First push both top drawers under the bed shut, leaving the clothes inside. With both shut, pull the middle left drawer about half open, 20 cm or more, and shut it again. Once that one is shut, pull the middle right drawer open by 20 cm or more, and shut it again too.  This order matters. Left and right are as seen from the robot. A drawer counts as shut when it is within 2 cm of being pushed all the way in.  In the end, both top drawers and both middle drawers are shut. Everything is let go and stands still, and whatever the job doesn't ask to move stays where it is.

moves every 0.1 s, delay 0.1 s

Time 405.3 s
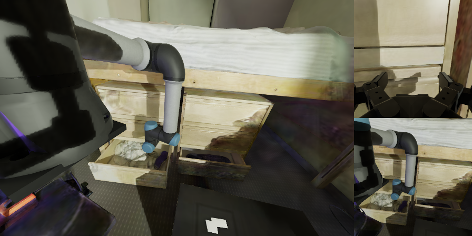C529 R482631448526506596597500474085

R502496502
R502497503
R502497503
R501497502
R501498501
hold
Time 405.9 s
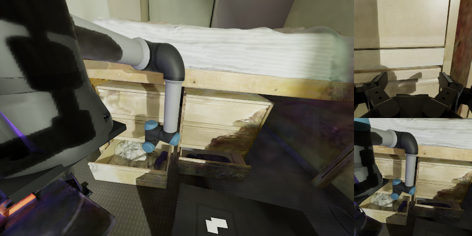C529 R483630449526506596597500474085

hold
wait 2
R513499500501504500500
R546498497503513500500
R588495490505525499500
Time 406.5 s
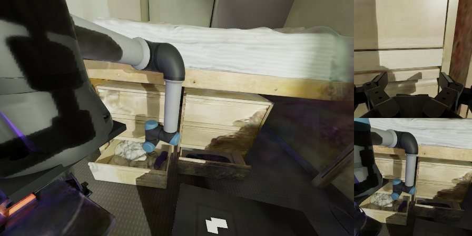C529 R486629449529505596596500471085

R617495478507534499500
R622494467508537500500
R605496462508533500500
R571498468505523500500
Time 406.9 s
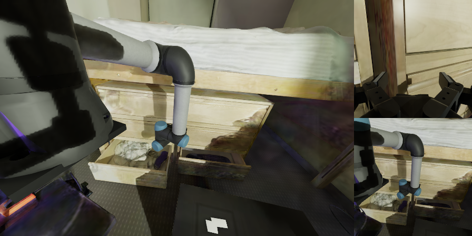C529 R524626441564497577577503436085

R532502482502510500500
R507503493
R499504498
R499504497
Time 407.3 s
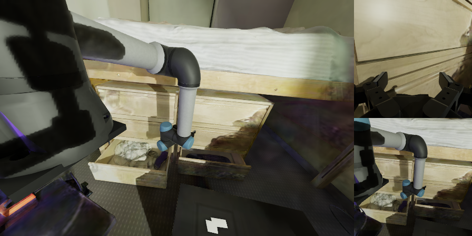C529 R538625436574494567568505426085

R499503498
R499504497
R499503498
R499502499
hold
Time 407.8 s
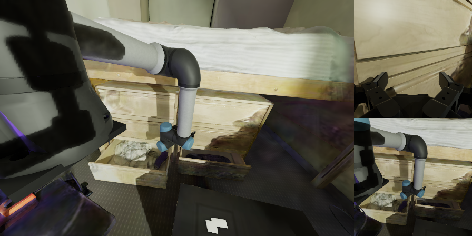C529 R537626435574494567567505426085

hold
R500500504
R500500508
R500500510
R500500509
R500500508
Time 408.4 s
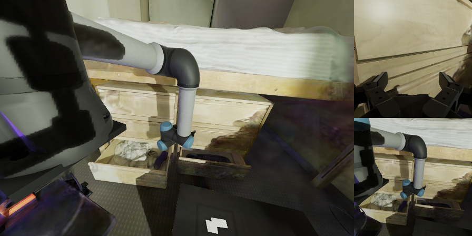C529 R538626438574494567567505426085

R500500508
R499500507
R499501505
R499501505
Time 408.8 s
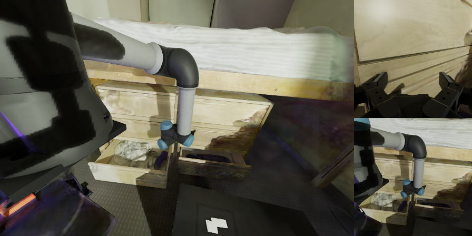C529 R538626440574494567567505426085

R500501505
R500500505
R499500504
R499500504
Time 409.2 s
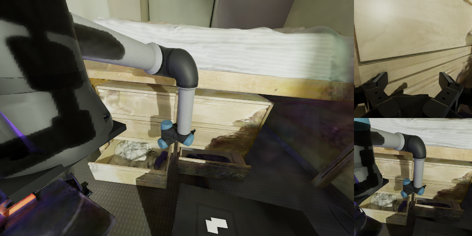C529 R538626442574494567567505426085

R499501504
R499502503
R499503503
R499503502
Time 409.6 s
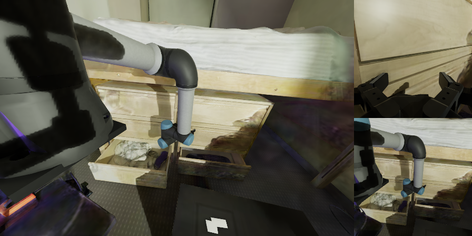C529 R538626442574494567567505426085

R499503501
R499502500
R499502500
R499502500
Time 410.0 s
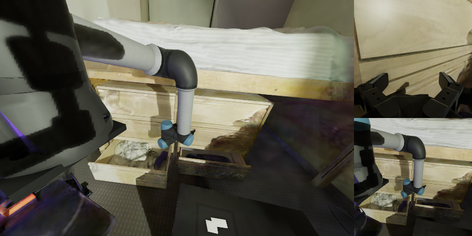C529 R538627443574494567567505426085

R498502500
R498503499
R498504498
R497504498
R497505498
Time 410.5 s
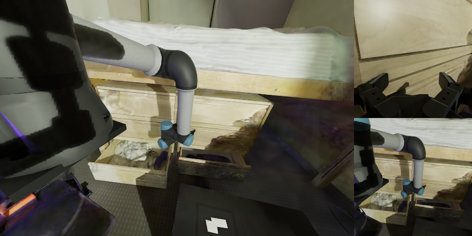C529 R538627443574494567567505426085

R497505498
R497504498
R497504498
R497505498
R498504499
R497504499
R497505498
R497504498
R497504498
R497505498
R498504499
R498504499
R497505498
R497505498
R497505497
R497506496
R497507495
R496508496
R496509494
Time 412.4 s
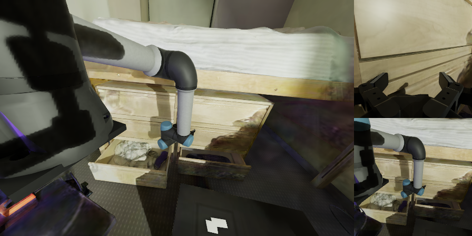C529 R538627442574493567567506426085

R496510492
R496510491
R496510490
R496509490497501501500
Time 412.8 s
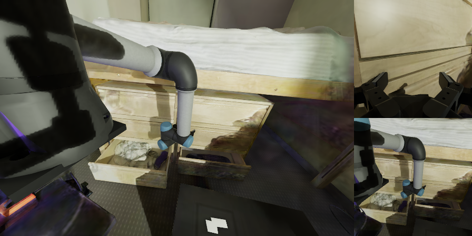C529 R538627442574492567568506426085

R496509490497501501500
R496509489497501501500
R496509489497500502500
R496509487496500502500
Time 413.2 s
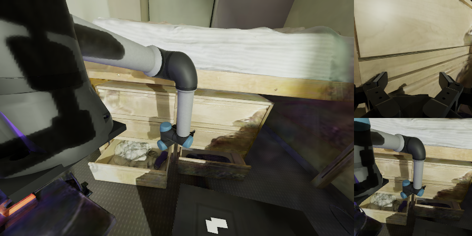C529 R538627440574492567567506426085

R496509487496500501500
R496509486496500501500
R496509485497500501500
R496509484497500502500
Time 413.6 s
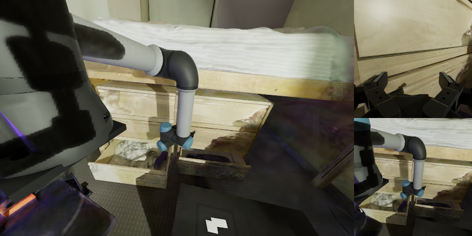C529 R537627438574493567567505426085

R496509484497500501500
R496509487497500501500
R496509488497500501500
R496509488497500502500
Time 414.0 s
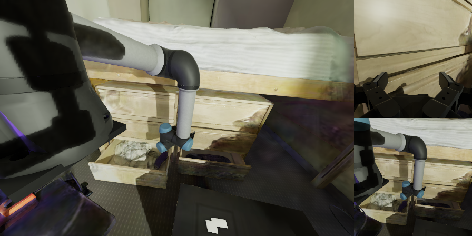C529 R537627435574493567567504426085

R496509486497500502500
R496509489497500501500
R496509490497500501500
R496509490497500501500
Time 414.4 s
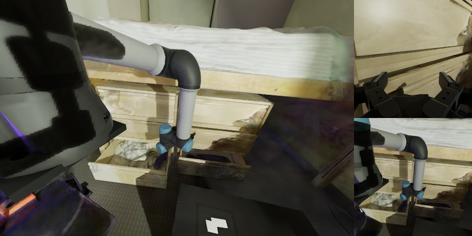C529 R537627433574494567567504426085

R496509489497500502500
R496509489497500501500
R496509490497500501500
R496508490497500501500
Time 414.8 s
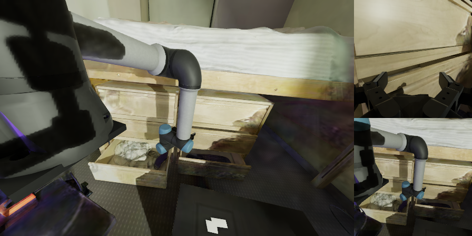C529 R537627431574494567567504426085

R496509491497501502500
R496509491497501502500
R496509491497500501500
R496508491497500501500
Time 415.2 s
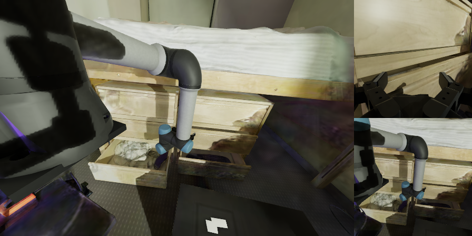C529 R537627430574495567567504426085

R496508491497500501500
R496509491497500502500
R496509492497500502500
R496509492497500502500
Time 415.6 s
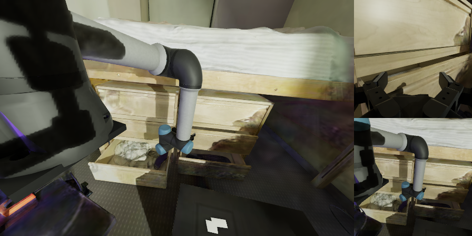C529 R536627429574495567567503426085

R496509492497500501500
R496508491497500501500
R496508491497500501500
R496509492497500502500
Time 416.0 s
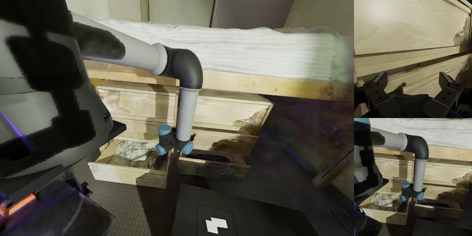C529 R536627428574495567567503426085

R496509494
R496509494
R496508494
R496508494
R496509495
R497509495
R496509495
R496508494
R496508494
R496509494
R496509495
R497508495
R498505497
R499502499
R499499499
R500496500
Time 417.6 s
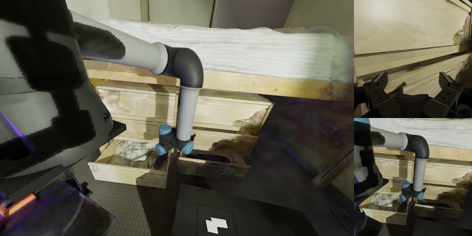C529 R536627427574497567567503426085

R501493503494494501500
R504490508488488501500
R505490511484484502500
R506490513484484502500
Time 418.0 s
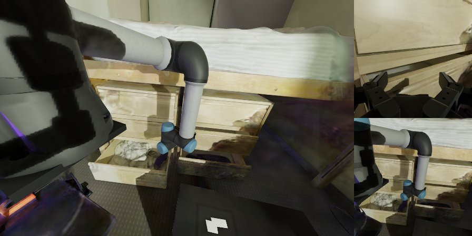C529 R536625429568505574574497432085

R506492514485484503500
R507493514485484504500
R506496516485484505500
R506497516485484506500
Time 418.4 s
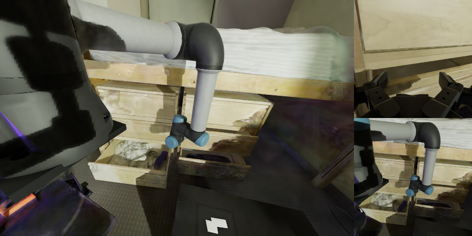C529 R538624433551524583586490450085

R506499517486484506500
R507500517487485507500
R505500513491490504500
R505501513492491504500
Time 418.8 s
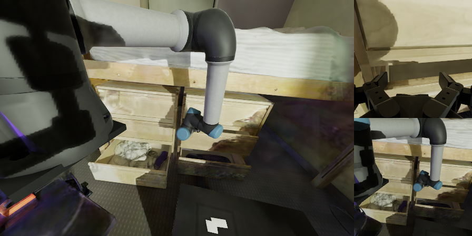C529 R539626438532542585595491469085

R504502513491491505500
R505502514491491506500
R503505511491491506500
R502508511491491506500
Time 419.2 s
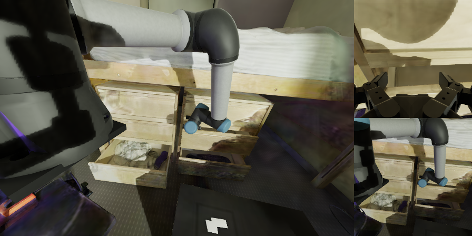C529 R540627442519553582598495481085

R502510511491491507500
R501509506494495504500
R500508501498498501500
R499506498
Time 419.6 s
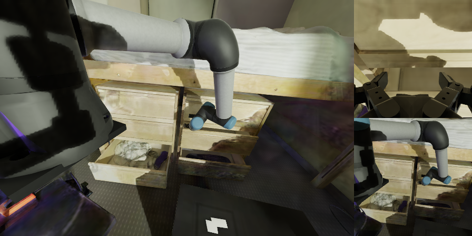C529 R540630445508562578599500489085

R499504498
R499503497
R499503495
R498503494
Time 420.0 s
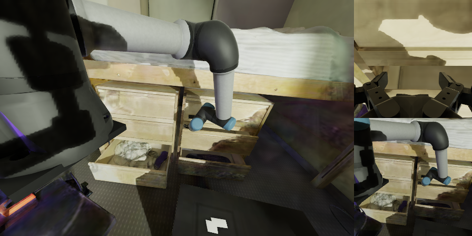C529 R540631445508561579599500490085

R498503492
R498502491
R498502490
R498502489
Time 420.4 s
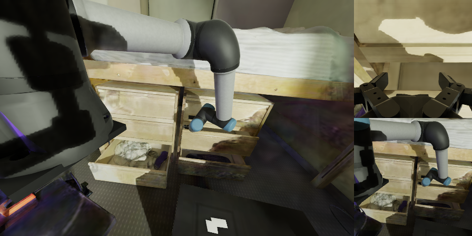C529 R540631443509561579599500490085

R498502488
R498501486
R498501485
R497501484
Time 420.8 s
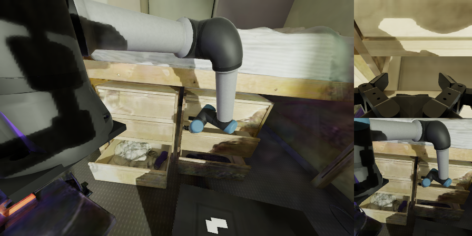C529 R540631439508561579599500490085

R497501483
R497501483
R497501483
R497501483
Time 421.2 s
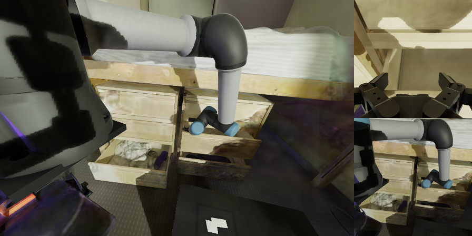C529 R539631434509561579599500490085

R497501483
R497501483
R497501484
R497501483
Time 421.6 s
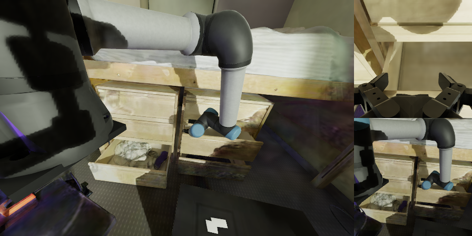C529 R539631429509561579599500490085

R497501484
R497501483
R497500484
R497500483
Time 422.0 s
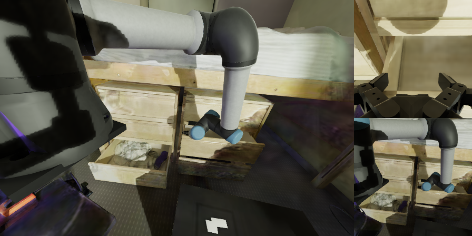C529 R538631424509561579599500490085

R497500484
R497501484
R497501484
R497501483
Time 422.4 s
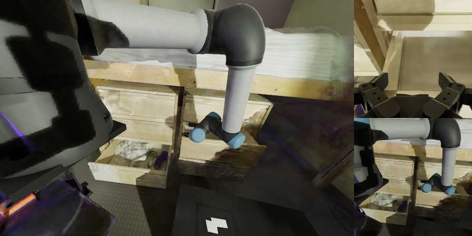C529 R537631418509561579599500490085

R497500484
R498500489
R498500490
R498500490
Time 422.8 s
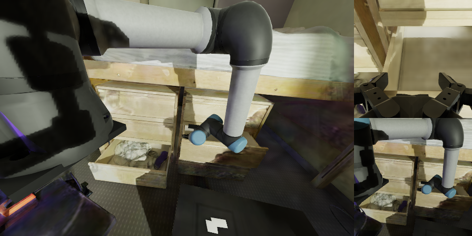C529 R537631414509561579599500490085

R498500489
R498500490
R498500491
R498500491
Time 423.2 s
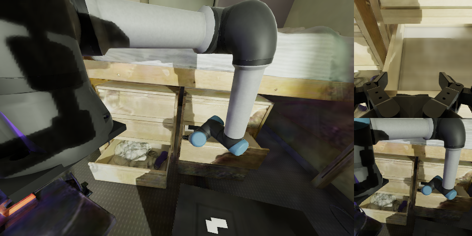C529 R537631411509561579599500490085

R498500492
R498500492
R499500493
R499500493
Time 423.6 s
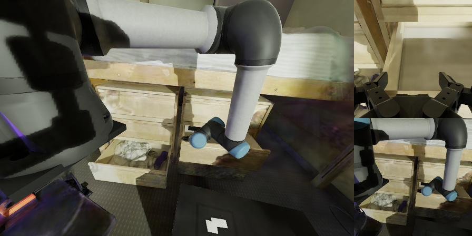C529 R536631408509561579599500490085

R499500494
R498501494
R499501495
R499500496
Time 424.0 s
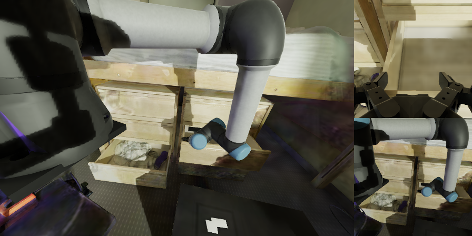C529 R536631407508561579599500490085

R499501496
R498501496
R499500496
R499500495
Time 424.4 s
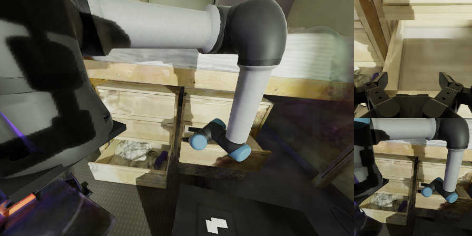C529 R536631406508561579599500490085

R499501495
R499501496
R499500496
R499500496
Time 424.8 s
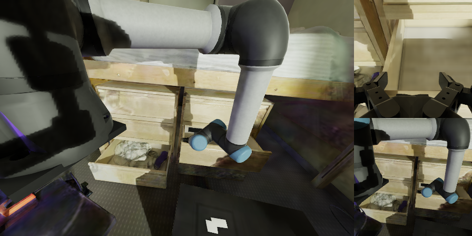C529 R536631405508561579599500490085

R499500495
R499500496
R499500496
R499500498
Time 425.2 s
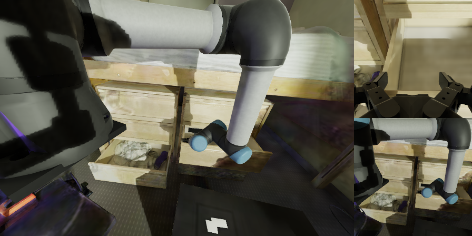C529 R536631403508561578599500490085

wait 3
R499497498
R499494498
R500489496
R501486496
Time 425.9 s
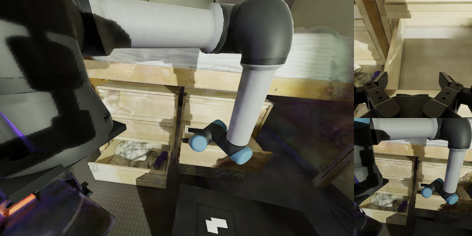C529 R535630403508562578599500490085

R501488491504500500500
R501491488508500499500
R501494485511500499500
R500496490507500499500
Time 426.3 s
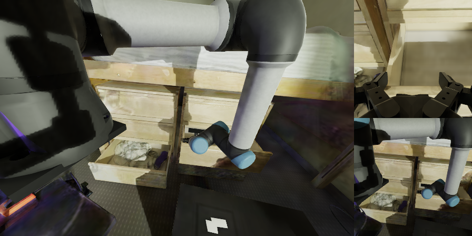C529 R535627399509557582599500489085

R500500489507500499500
R499502488508500499500
R499503484511500499500
R498502489507500499500
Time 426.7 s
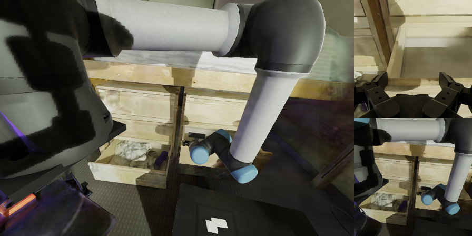C529 R535627395509548587599500489085

R499506492506500499500
R500511495506500499500
R500515494508499499500
R500510496505500499500
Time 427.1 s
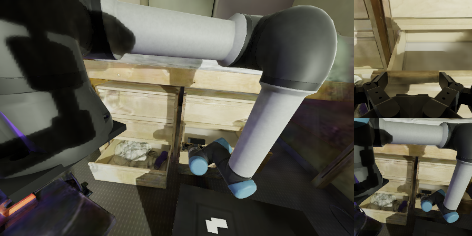C529 R535629392510540591599500489085

R500510498504500500500
R500512500503500500500
R501512501503500500500
R501506503
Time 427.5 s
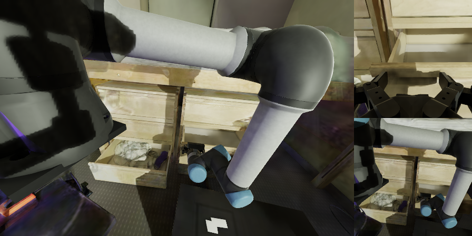C529 R534633391509535593599500490085

R501502505
R500501506
R501501507
R502500507
